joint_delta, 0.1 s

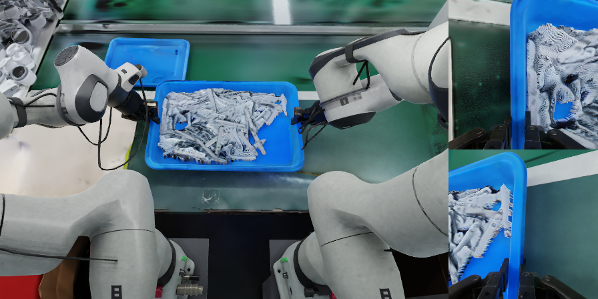R joints -80 19 70 -154 54 167 -64, 438 -203 67, 29 42 -86, 4 -90 -43, 17. L joints -80 -46 108 -145 41 146 -7, 440 258 67, 10 -39 -91, -1 -92 39, 17. Camera -119 16 923, 47 1 -88, 1 -100 -1

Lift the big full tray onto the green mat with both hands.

R402452621439590517456483 L591526467422515520506484
